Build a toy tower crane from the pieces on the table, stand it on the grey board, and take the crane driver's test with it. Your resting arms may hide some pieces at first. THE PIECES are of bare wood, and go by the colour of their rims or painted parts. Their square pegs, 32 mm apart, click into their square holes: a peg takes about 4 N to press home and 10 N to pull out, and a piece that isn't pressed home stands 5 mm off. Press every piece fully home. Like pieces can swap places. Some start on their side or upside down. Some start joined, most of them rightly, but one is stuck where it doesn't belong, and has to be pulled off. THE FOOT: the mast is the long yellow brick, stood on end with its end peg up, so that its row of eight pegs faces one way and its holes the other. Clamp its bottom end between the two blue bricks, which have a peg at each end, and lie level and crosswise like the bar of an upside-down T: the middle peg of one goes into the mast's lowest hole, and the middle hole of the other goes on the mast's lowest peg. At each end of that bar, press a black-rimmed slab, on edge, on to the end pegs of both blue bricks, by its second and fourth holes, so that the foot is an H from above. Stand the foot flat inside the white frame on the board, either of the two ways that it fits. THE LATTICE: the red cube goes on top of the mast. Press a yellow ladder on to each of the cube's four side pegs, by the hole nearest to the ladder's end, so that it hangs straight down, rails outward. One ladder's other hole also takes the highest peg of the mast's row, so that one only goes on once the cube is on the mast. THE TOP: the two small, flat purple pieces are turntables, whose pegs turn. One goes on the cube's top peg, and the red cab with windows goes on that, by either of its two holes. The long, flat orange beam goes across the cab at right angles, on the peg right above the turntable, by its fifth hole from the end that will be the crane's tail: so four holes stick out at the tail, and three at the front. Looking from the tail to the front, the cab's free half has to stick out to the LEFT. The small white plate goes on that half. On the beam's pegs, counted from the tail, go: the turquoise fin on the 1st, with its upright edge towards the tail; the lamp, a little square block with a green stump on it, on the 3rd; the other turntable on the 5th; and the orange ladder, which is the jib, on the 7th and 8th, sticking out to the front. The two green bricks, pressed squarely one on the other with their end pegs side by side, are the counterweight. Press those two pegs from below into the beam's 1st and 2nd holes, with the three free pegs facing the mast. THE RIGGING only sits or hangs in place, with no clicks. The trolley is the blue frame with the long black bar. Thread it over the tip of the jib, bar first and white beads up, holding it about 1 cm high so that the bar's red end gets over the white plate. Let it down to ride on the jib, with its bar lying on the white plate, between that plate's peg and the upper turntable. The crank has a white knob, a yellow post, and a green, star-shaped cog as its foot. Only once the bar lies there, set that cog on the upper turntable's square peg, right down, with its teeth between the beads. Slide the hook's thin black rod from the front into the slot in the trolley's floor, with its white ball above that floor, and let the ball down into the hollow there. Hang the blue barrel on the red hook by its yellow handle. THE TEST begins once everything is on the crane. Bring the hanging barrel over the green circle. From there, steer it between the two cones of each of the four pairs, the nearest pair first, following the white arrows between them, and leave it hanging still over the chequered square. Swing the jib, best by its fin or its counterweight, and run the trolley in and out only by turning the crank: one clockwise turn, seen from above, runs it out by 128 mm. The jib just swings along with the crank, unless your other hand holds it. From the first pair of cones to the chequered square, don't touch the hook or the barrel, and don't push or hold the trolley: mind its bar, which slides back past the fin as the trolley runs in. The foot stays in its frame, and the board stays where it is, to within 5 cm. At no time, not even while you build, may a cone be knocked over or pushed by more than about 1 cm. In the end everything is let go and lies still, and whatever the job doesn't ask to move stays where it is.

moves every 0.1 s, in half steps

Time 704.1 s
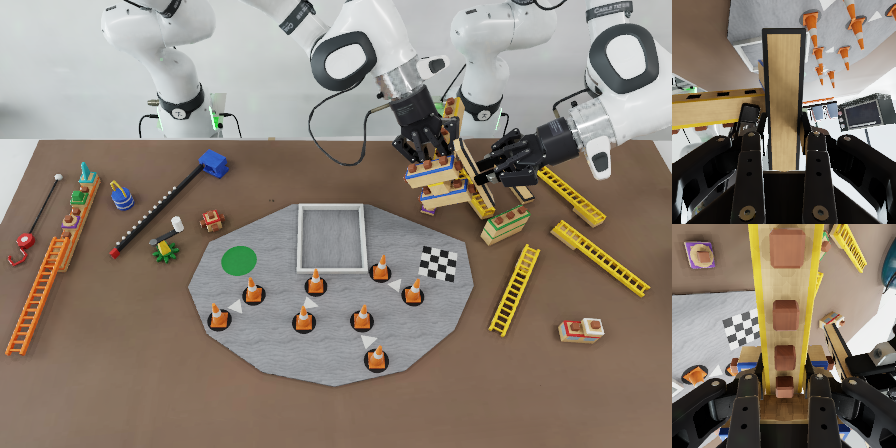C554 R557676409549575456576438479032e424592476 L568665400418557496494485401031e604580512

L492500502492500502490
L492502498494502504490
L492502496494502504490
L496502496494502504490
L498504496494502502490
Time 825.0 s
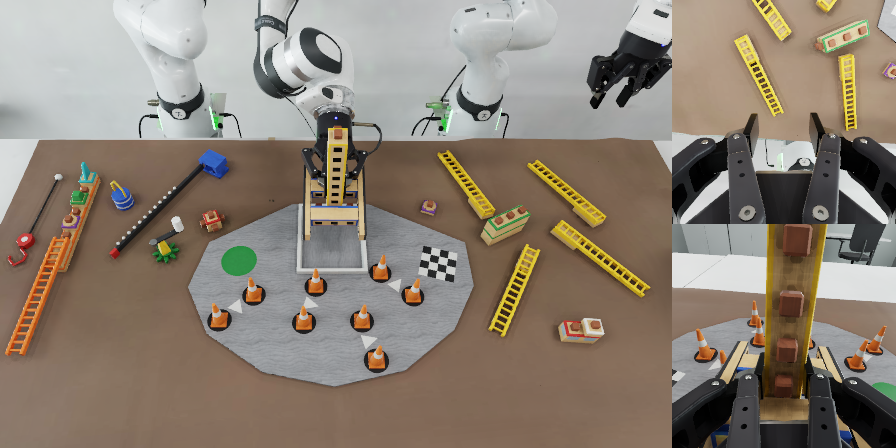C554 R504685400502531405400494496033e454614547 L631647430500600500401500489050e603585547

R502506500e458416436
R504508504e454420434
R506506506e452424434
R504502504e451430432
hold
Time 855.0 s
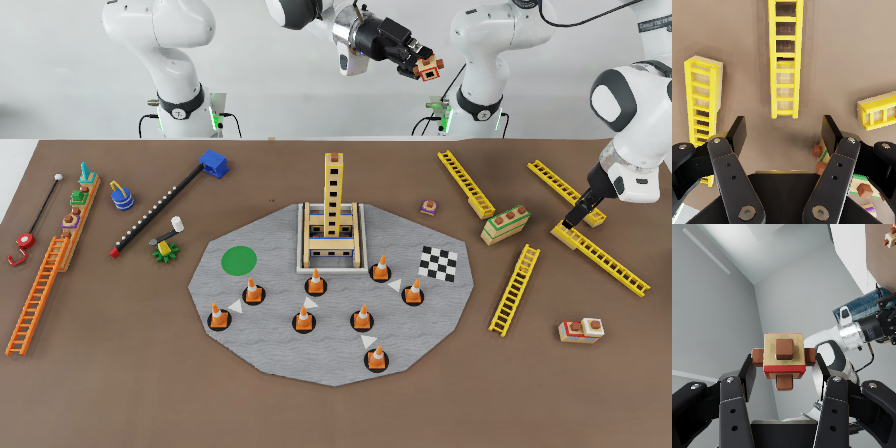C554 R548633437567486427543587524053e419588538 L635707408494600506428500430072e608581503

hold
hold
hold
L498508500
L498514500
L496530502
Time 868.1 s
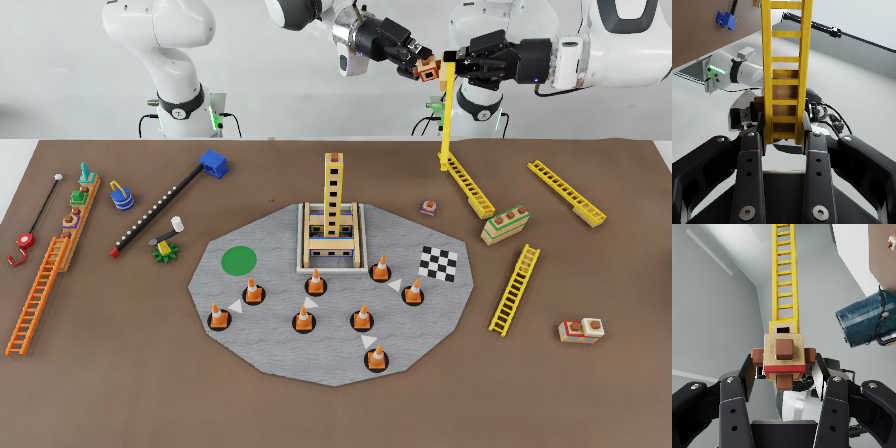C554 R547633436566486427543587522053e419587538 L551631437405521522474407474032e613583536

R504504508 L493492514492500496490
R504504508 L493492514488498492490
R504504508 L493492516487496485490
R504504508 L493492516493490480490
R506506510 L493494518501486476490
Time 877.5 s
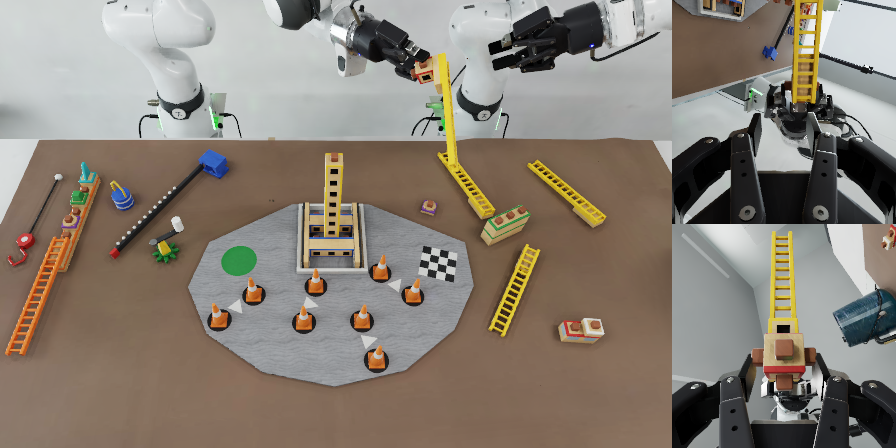C554 R546634434567489426544585527053e418587538 L574629437412547506453415475051e611586548

R456506452556508488490 L625582465513504462527
R448506446569514485490 L634602459516502457514
R444508440577520481490 L640614455516502455500
R444508440579524479490 L642620451516502453500
R446508440577528477490e530506497 L644624449514500450500
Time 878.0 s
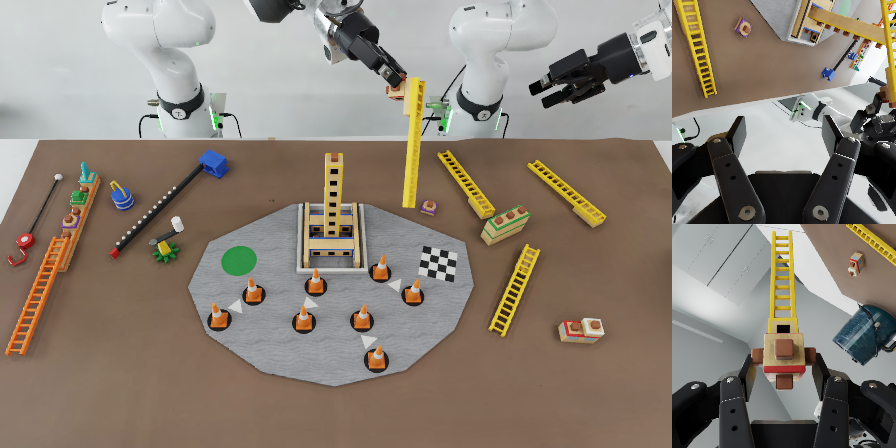C554 R533636421556517419559561554053e416586535 L599648431429570509432435466072e610583537

R454512446565528480490e557522520 L644624449514500450500
R468500457547522484490 L600586462509502466500
R477484469531520485490 L599586464509502466500
R477488481524520489490 L567560475507504476500
R461496474532530489490e429474463 L587576471507502468500
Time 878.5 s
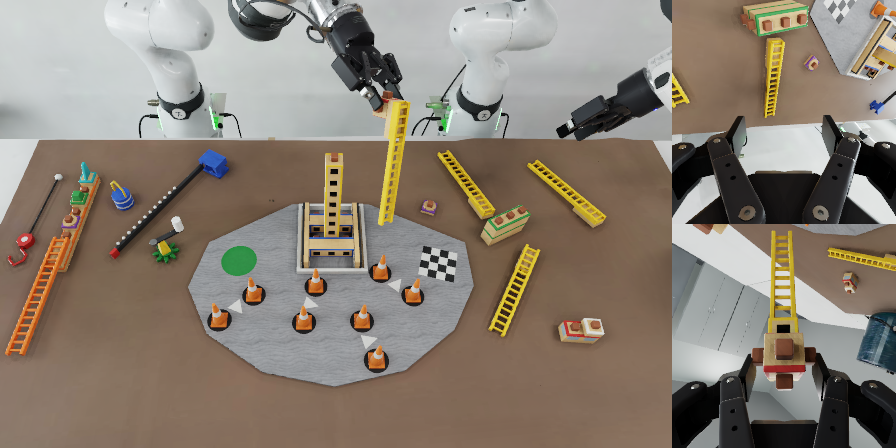C554 R525636409546536419575534557053e421586533 L619665426447584510420455460072e610581526

R441510462545542488490e410466441 L609594466510500460500
R436528453555548484490 L632614461510496452500
R444544446559550482490 L638626457512494450500
R450542438555552480490 L638632457514492450500
R460528438547554482490 L623634465514494454500
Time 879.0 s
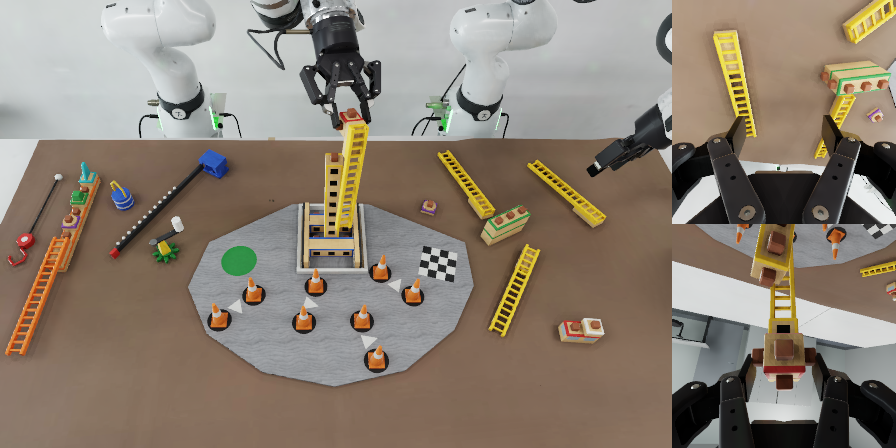C554 R508639398520557420595511531053e410582525 L643684419474596511413481455072e611580514

R466516445539554481490 L611634470512494458500
R481520469531546483490 L581620481509496468500
R490528488523538485490 L556606490509498476500
R504536512514522489490 L530578499507500486500
R513540529510512492490 L516554503506500492500
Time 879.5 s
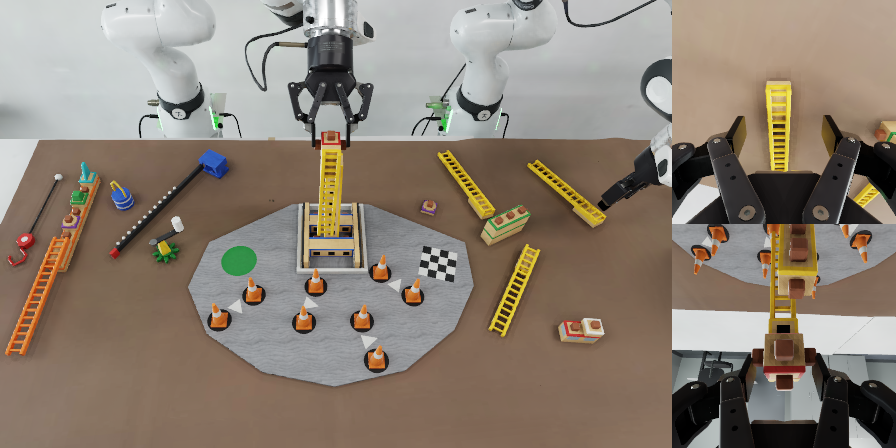C554 R501644392503567426600501505053e411581517 L656703416490599513413497451072e613582502

R517534533506506494490 L508532504504500494500
R513530533504502496490 L506518504504502496500
R511520524 L504514504504502496500
R509510518 L504514504504502496500
R509502514 L502514504504502496500
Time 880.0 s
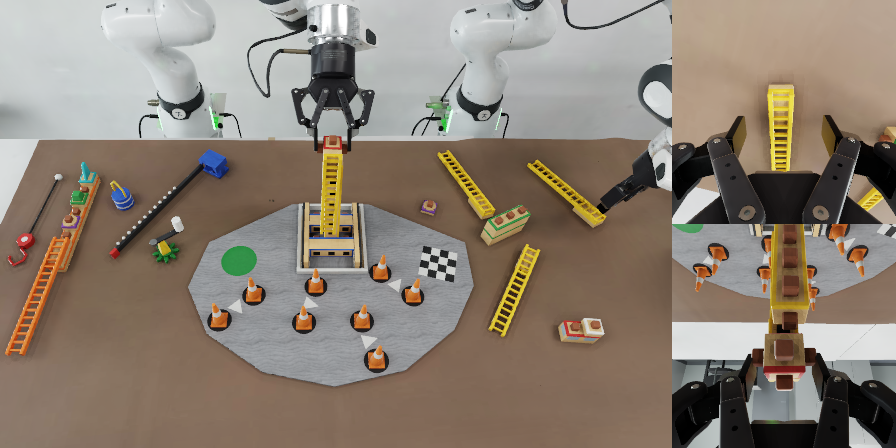C554 R502650395502569428600500503053e412581517 L657704416491599513413498451072e613582500

R510498512 L502514504504502496500
R510496512 L502512502
R510496510 L502510500
R510496510 L502508500
R510496510 L502504498
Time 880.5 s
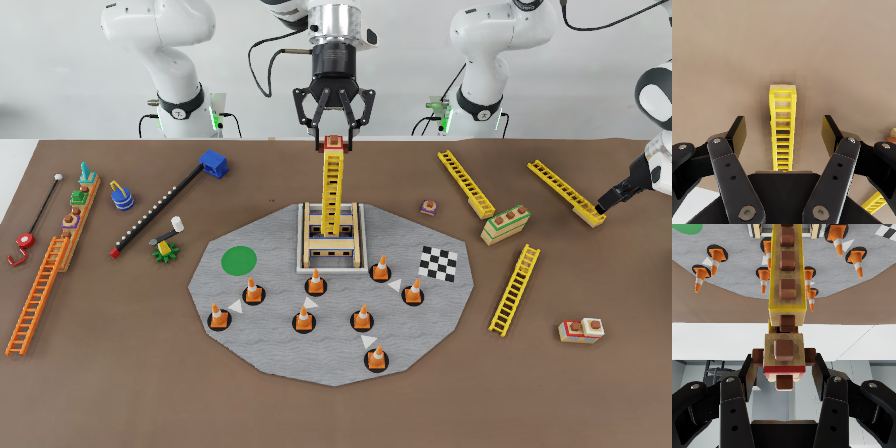C554 R503650396502569428600500503053e412581517 L657706416492599515413500451072e613582500

R506494508
R502494504
R498494502
R496494502 L502498498
R496496502 L502498498
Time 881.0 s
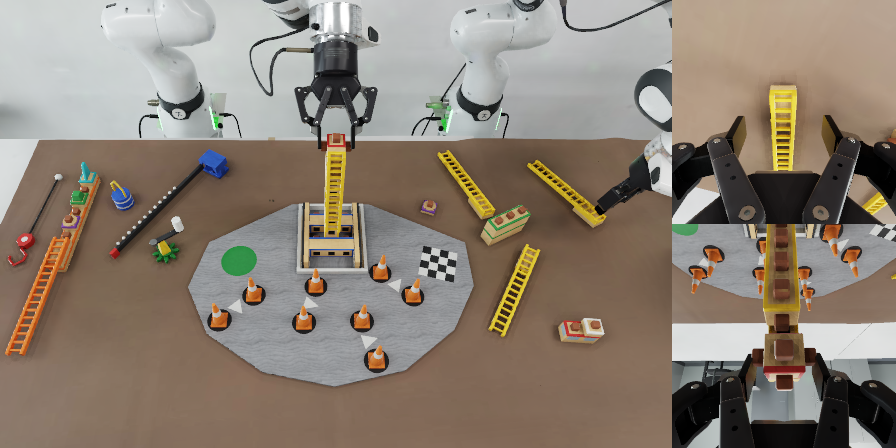C554 R503649396503569427600499503053e412581517 L657706416492599515413500451072e613582499

R496500502
R498502502
hold
hold
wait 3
R500500504502498500490
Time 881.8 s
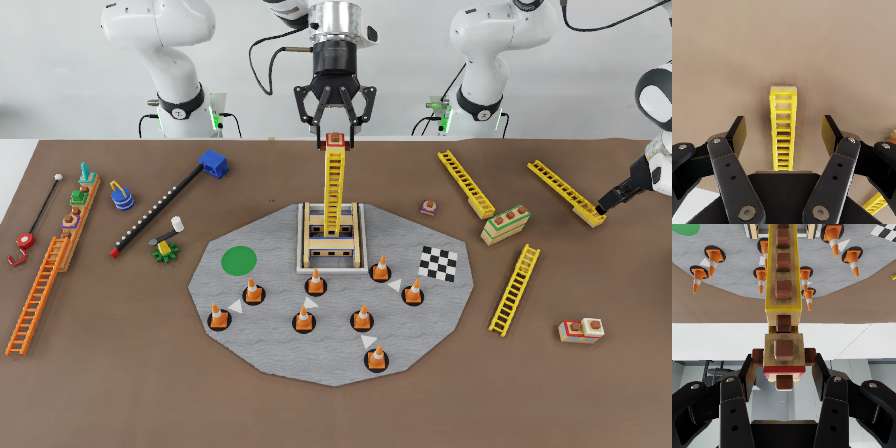C554 R503649397503569428600499503053e412581518 L657706416492599515413500451072e613582499

R500502510
R500502510
R498504508
R500504506
R500506504
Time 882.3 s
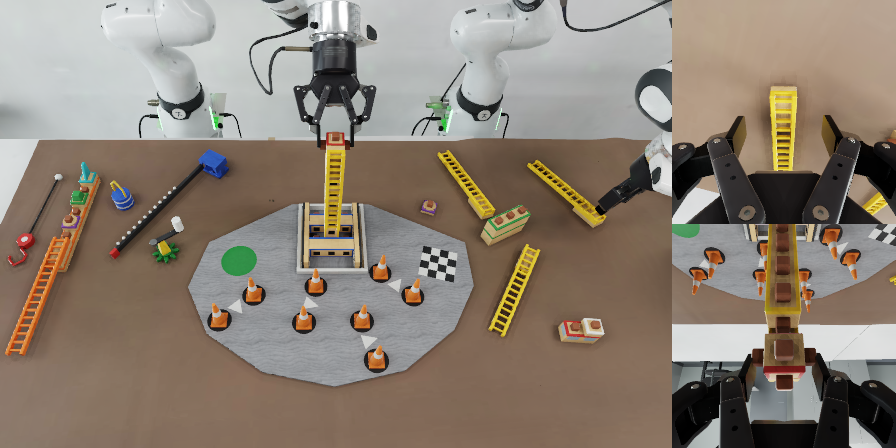C554 R503650397504569428600499504053e412581519 L657706416492599515413500451072e613582499

R500508504
R500510502
R500510502
R500510502
R502510502
R502510502
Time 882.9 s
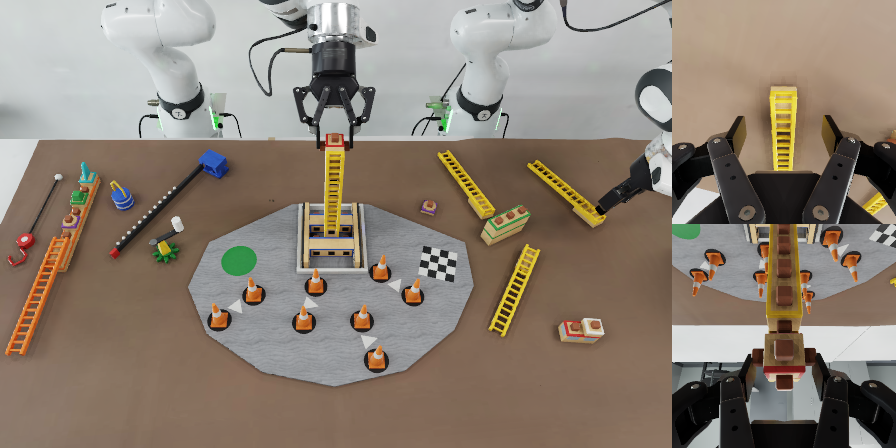C554 R503650398504569428600499504053e412581519 L657706416492599515413500451072e613582499

R502510502
R502510502
R502512502
R502512502
R502512502
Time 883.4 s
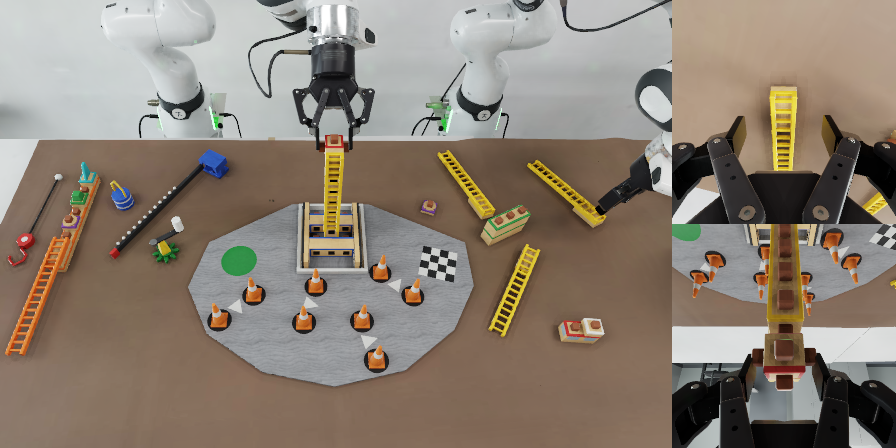C554 R503651398504570428600499504053e412581519 L657706416492599515413500451072e613582499

R502512500
R502510500
R502510502
R502510502
R502510502
R502510502
R502510502
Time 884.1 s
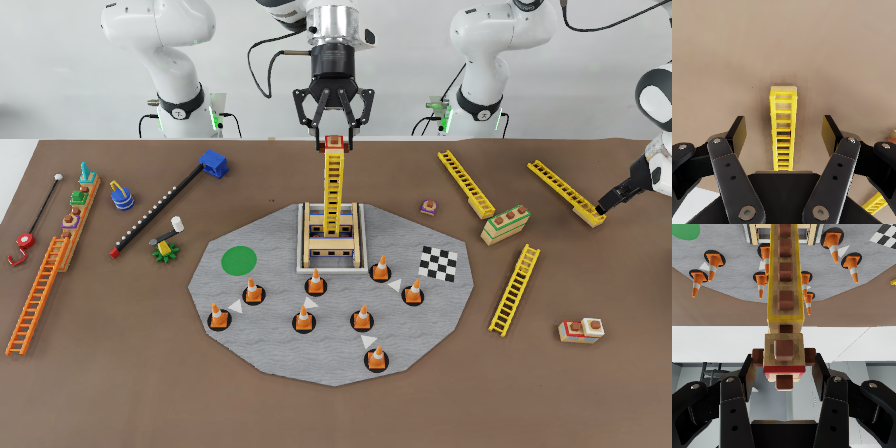C554 R503652398504569428600499504053e412581519 L657706416492599515413500451072e613582499

R502510502
R502510502
R502510502
R502510502
R504508502
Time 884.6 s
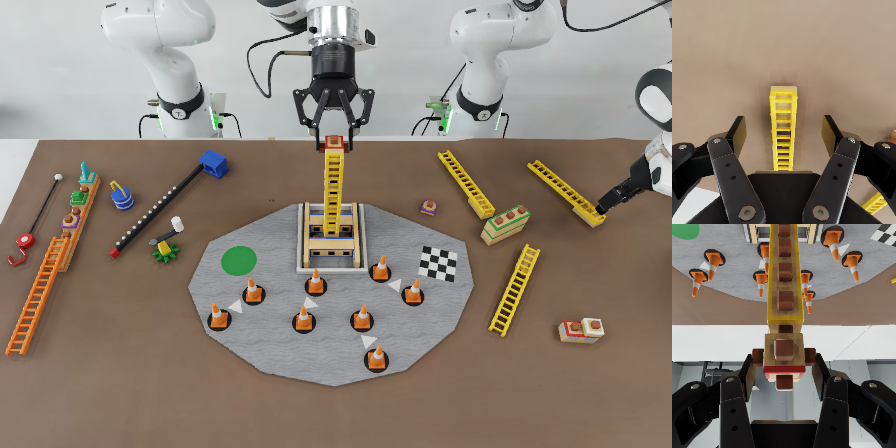C554 R503652398504569427600499504053e412581519 L657706416492599515413500451072e613582499

R508504502
R508504502
R510502502
R508502500
R508498498
R506496494
R506496494
R506498494
R504498494
R504500494
R502502494
R502502494
R502502494
R502502494
R502502494
R502502494
R502502494
R502502494
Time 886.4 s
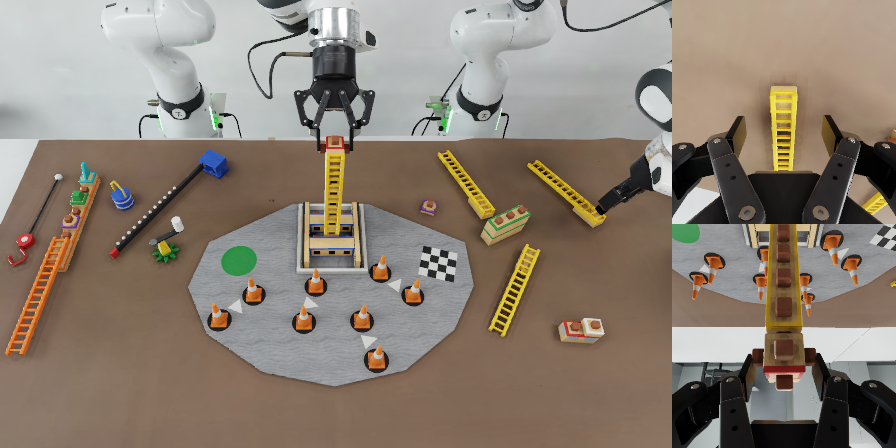C554 R503653398503569428600499504053e412581519 L657706416492599515413500451072e613582499

R502502494
R504500496
R504500496
R504500498
hold
hold
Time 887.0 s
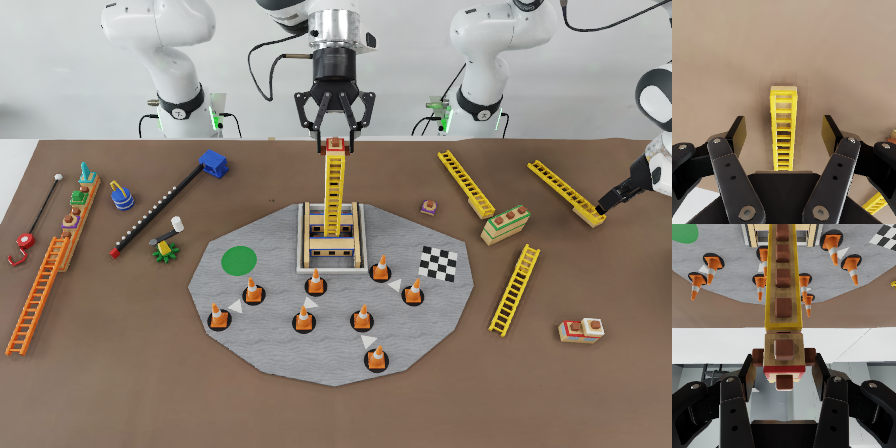C554 R503653398504569428600499504053e412581518 L657706416492599515413500451072e613582499

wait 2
R502502500
R502506500
R500512500502500500490
R500516502504500502490
R498518502502500502490
R498520504498500502490
R498520504
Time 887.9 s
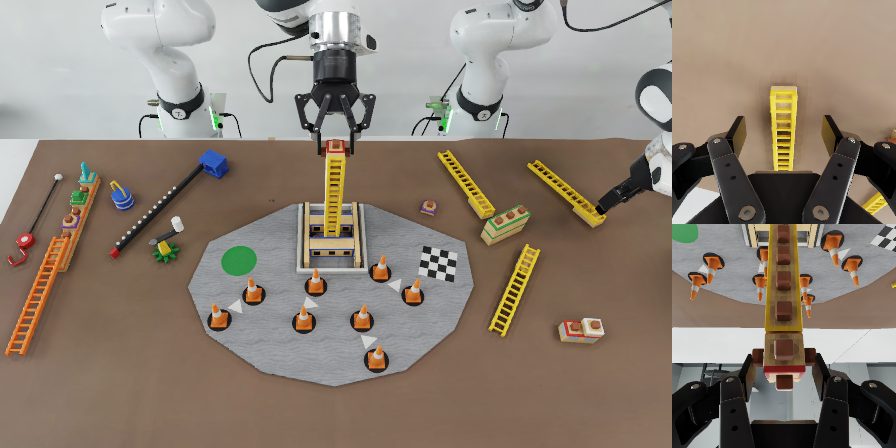C554 R503654398503569428600499504053e412581517 L657706416492599515413500451072e613582499

R496520506496500498490
R494518506498500496490
R492518504502500494490
R492518504506500494490
R492518504508500496490
R494518504510500498490
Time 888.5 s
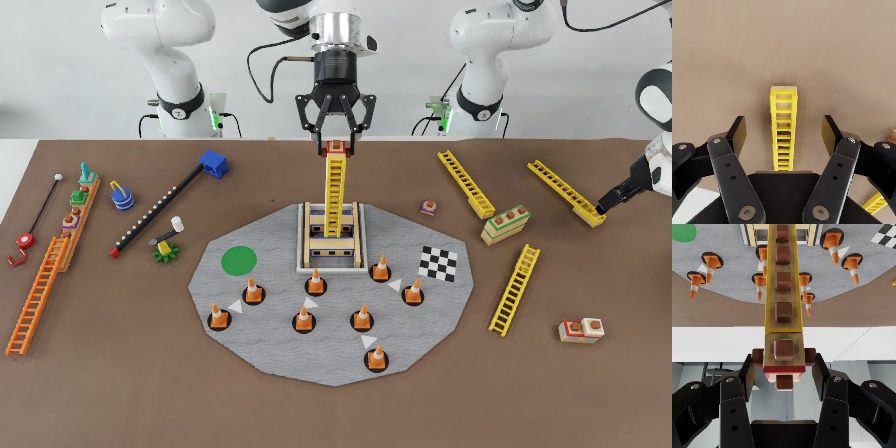C554 R503654397503568427600499503053e413581517 L657706416492599515413500451072e613582499

R494518506512500500490
R496518506508500500490
R496518506506500502490
R496518506504500500490
R496518506
R496518506
R496518506
R496518506
R496518506
R496518506
R496518506
R496518506
R496518506
R496512504
R498506500
R498504500
R500500500
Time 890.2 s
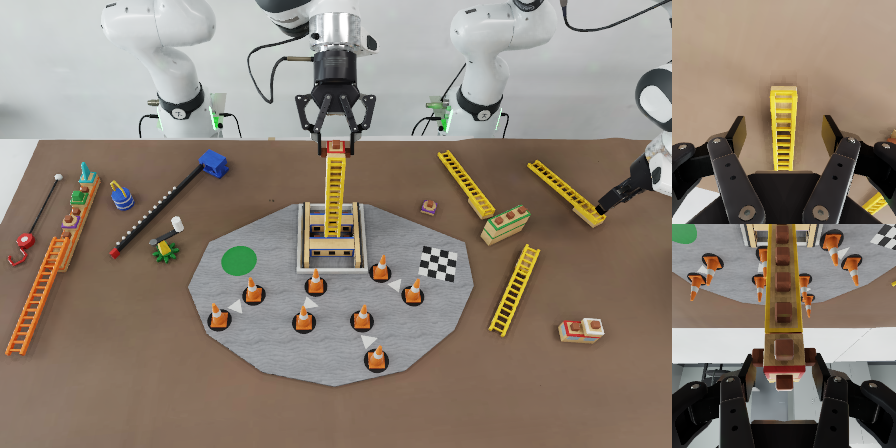C554 R503654397503569428600499503053e413581517 L657706416492599515413500451072e613582499

R500500500504500500534
R500500500504500500534
R498500500504498500534
R500498500502498500527
R500490500502498500515
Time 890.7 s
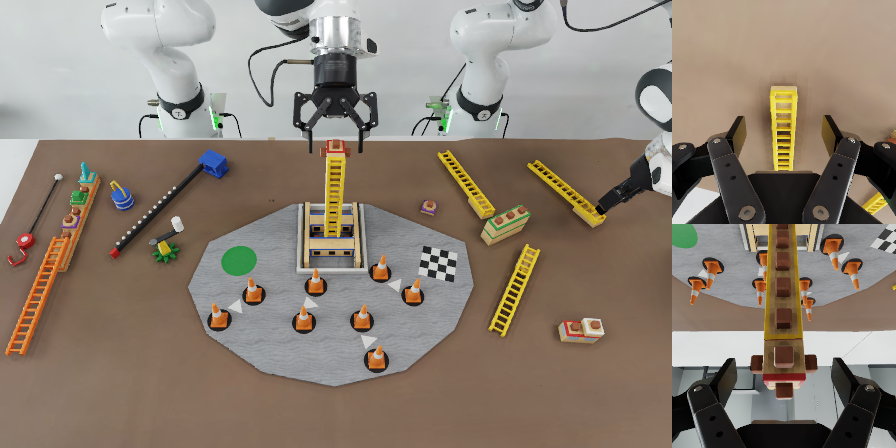C554 R503656397503570429600499503085e413581516 L657706416492599515413500451072e613582499

R500486500
R498486500
R496490502
R496496504
R496496504
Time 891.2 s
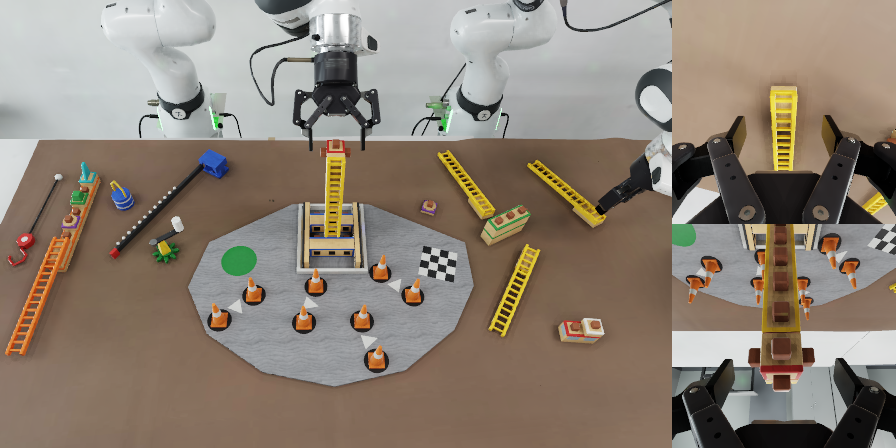C554 R504655397504571429600498504087e413581516 L657706416492599515413500451072e613582499

R496498504
R494498502
R494498502
R494498502
R494498502
R494498504
R494498504
R494500504
R496500502
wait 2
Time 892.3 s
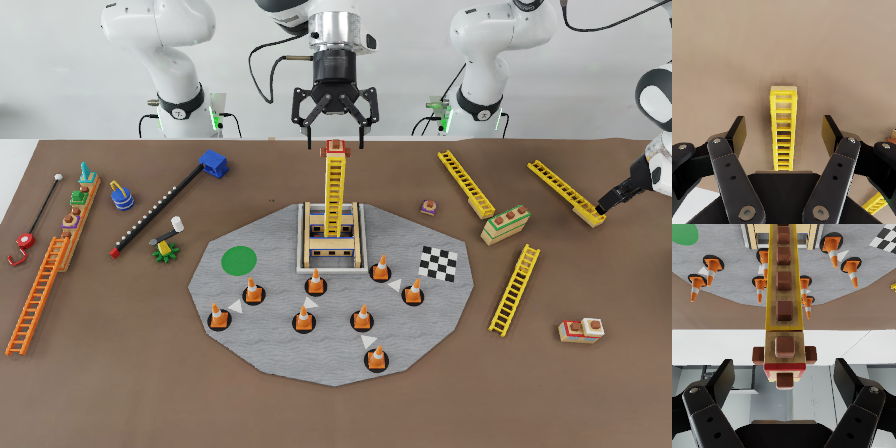C554 R503654398504570429600499504087e412581517 L657706416492599515413500451072e613583499

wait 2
L500508502
L498514502
L496536506
L494554510
L494564510
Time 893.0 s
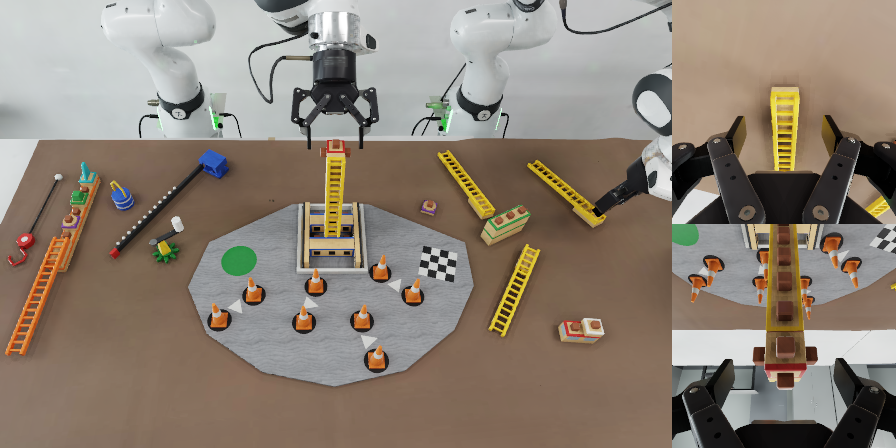C554 R503654398504570429600499504087e412581517 L657710417492598516412501452072e613583497

L494564508
L492554506
L492544502
L490530500
L490522498494498502500
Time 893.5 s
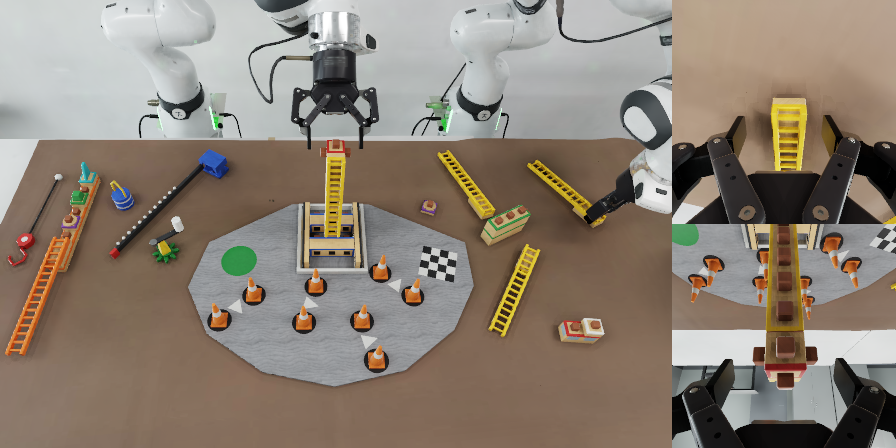C554 R503654398504570429600499504087e412581517 L657718419493598518412503452072e614584493

L490514496494498502472
L492508496494498502472
L492508496494498502465
L492508496494498502481
L492508496494498502489
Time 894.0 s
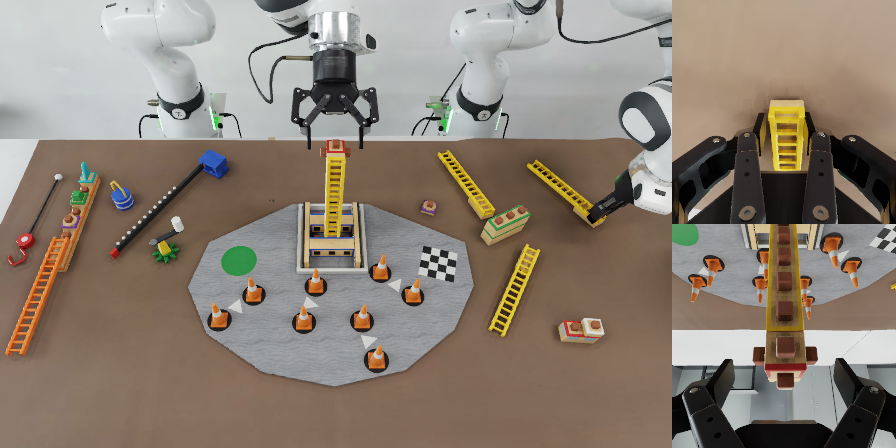C554 R503654398504570429600499504087e412581517 L657719419493598517412502452037e614584493

L492506498
L494504500
L496500500
hold
L498496500
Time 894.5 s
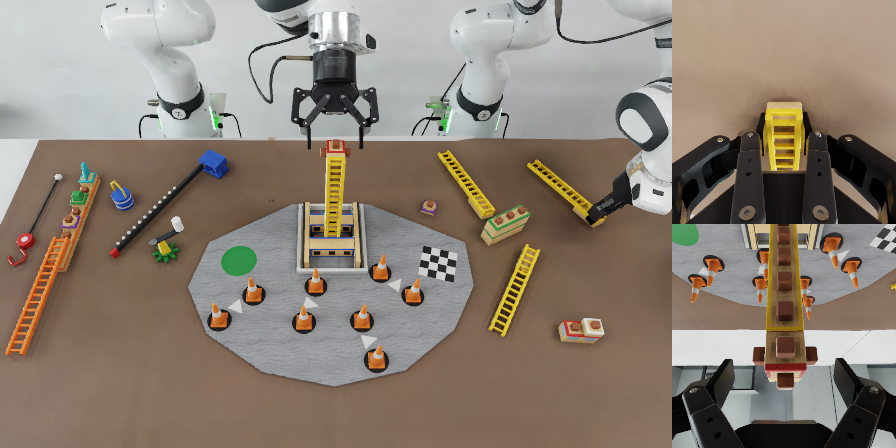C554 R503654398504570429600499504087e412581517 L656720418492599515412501452033e614584493

L498496500
L498496500
L498496500
L498496500
L498496500
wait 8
L500502504500500500468
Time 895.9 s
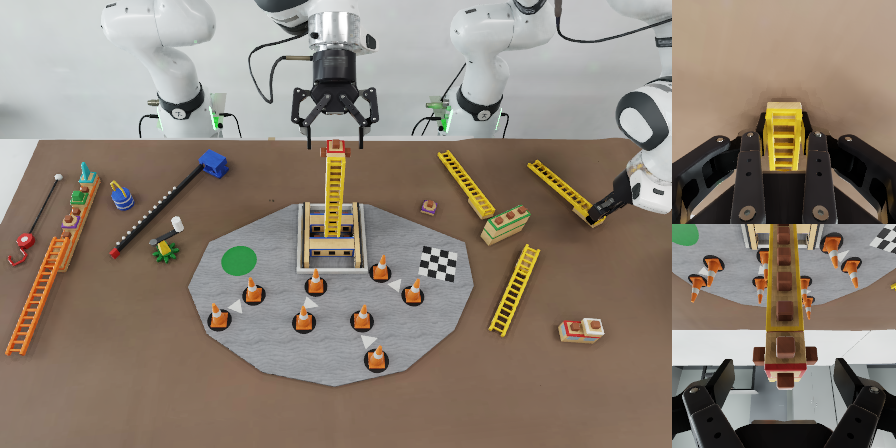C554 R503654398504570429600499504087e412581517 L656720418492599515412501452033e614584493

L500502504500500500468
L500500502500500500468
L500502502500500500469
L500500502500500500469
L500500500500500500469
L502500500
L502500500
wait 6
R500498504 L500496500
R500494506 L500492500
R499480520 L500476500
R497468534 L500460500
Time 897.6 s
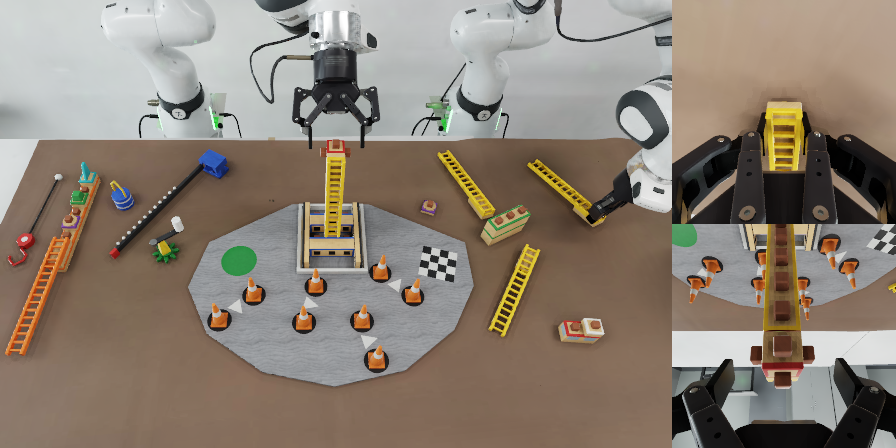C554 R504654398505571430600498505087e412581517 L656719418492599514413500452031e614584495

R494446556498504498500 L488436500500506504490
R483426573498508496500 L478420499500510508490
R473418573505518486500 L448406492497524518490
R467418569511526478500 L421402485495536528490
R464438543523540465500 L385402476488550540490
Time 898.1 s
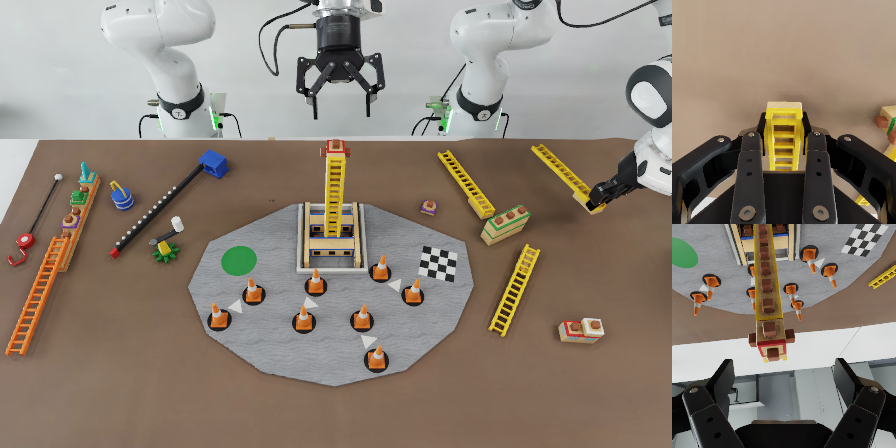C554 R506644408508575434599487497087e409582524 L648705417484598512407489464031e612582503

R467458519534552455500 L361404471482560547490
R470478495544564448500 L345408468476566551490
R477490483548572446500 L339408466472568551490
R487498479554576446500 L339410466466568551490
R495504476556578450500 L339408466462566551490
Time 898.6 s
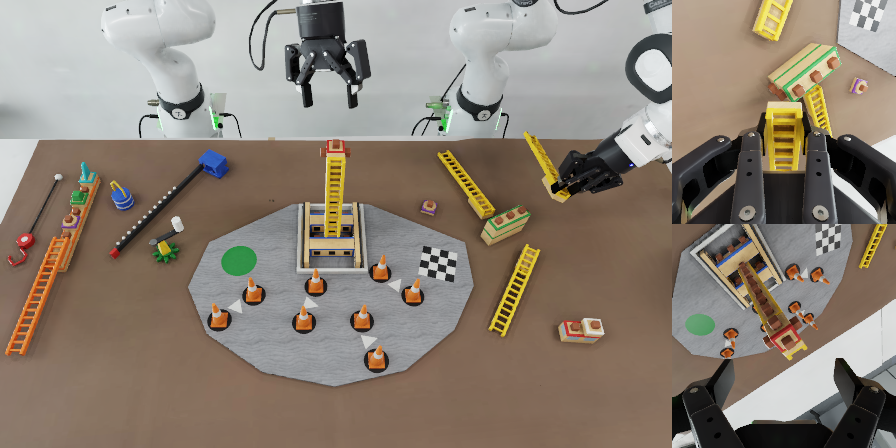C554 R501639407514588454580463453087e407581522 L618688411455589507411455510031e610580510

R497504474560582454500 L339408468458564550490
R497502472562584458500 L339408470454562550490
R499498472563584464500 L339412472450560548490
R499496474565584470500 L337416474446556548490
R503504478563578476500 L333424480444552546490
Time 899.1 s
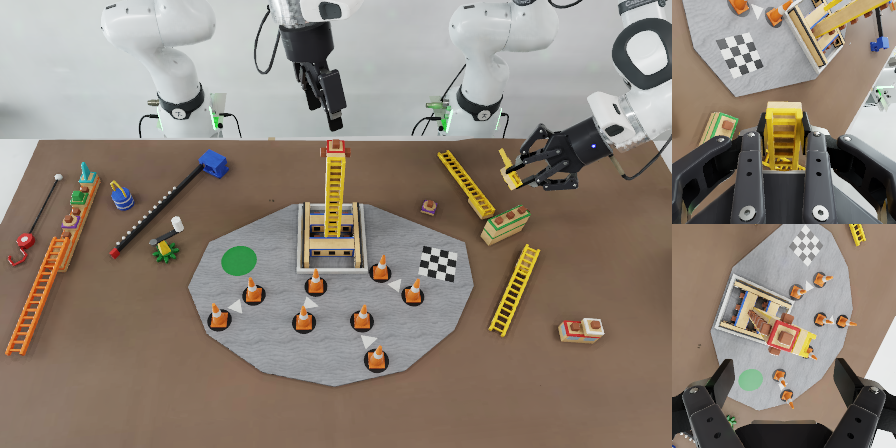C554 R499640402522596482535475410087e410581508 L586671405430571502443442559031e609580513

R507512480559572482500 L328432485442550546490
R511524486547556488500 L324442493438546544490
R512532492536544493500 L320450501436542544490
R512528502522528499500 L322456503432536543490
R508520510514518501500 L324458501430530541490
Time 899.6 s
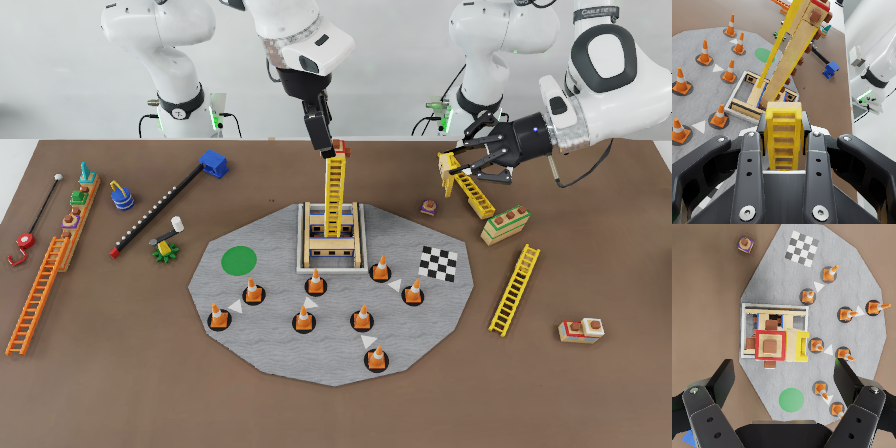C554 R501646397527596499506497400087e412582496 L552659403411546499481465592031e607580513

R505506516508512502500 L332464500435524538490
R503496518506508502500 L338466498439520534490
R503492518504508502500 L358478495453514524490
R503492518504508502500 L376488491465510517490
R501492516504508502500 L408502486482504509490
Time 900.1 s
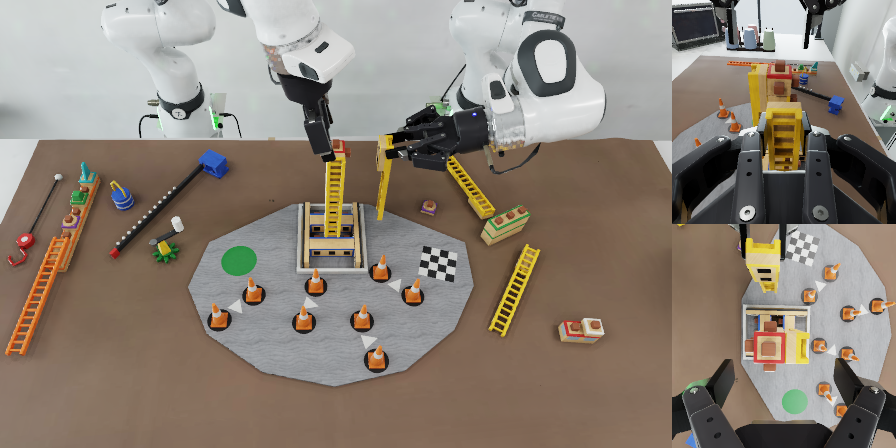C554 R501647397527596499505498400087e412583495 L524652404404526497496497600031e605580512

R501492516504506502500 L431508483492502504490
R501494516 L455510482
R500494512 L469508481
R498496508 L477506479
R496498504 L481508479
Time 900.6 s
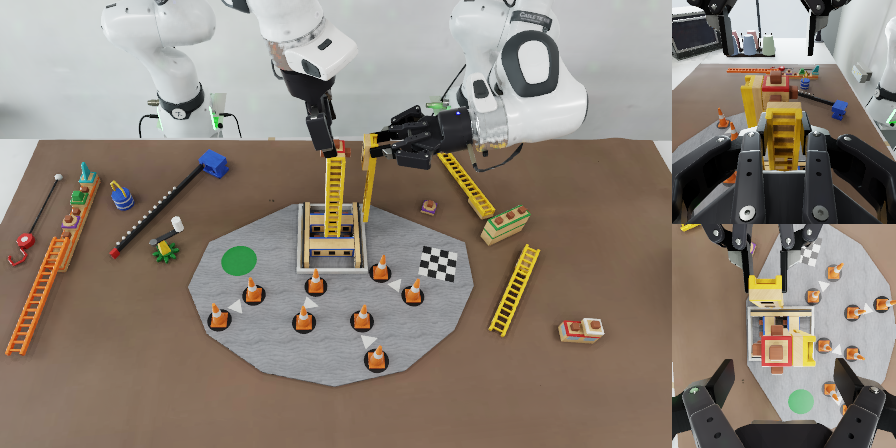C554 R502647399526596501502500400087e412583495 L519652405403525496496500600031e604580511

R494498502 L481508479
R494500502 L481508479
R496500502 L481508479
R496500502 L483510481
R496500502 L488508488
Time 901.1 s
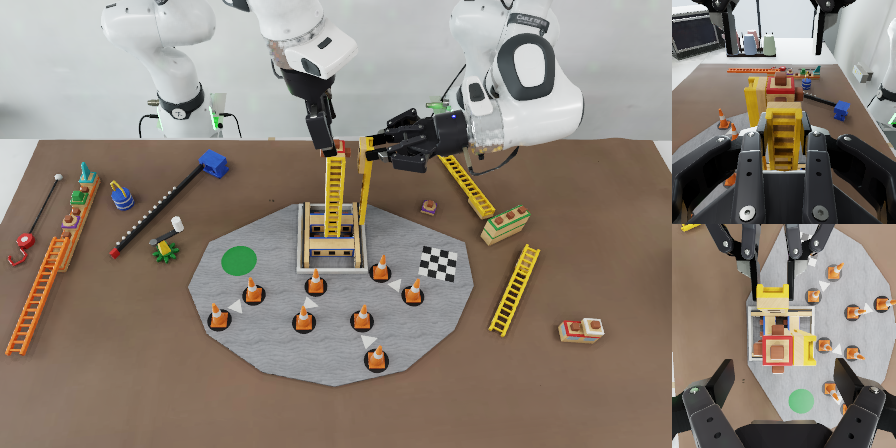C554 R502646399526597501502500400087e412582495 L516653403403526497496500600031e603580509

R496502502 L496504492
R496502500 L502500496
R496504500 L506496500
R496504500 L504494504
R496504500 L504496506
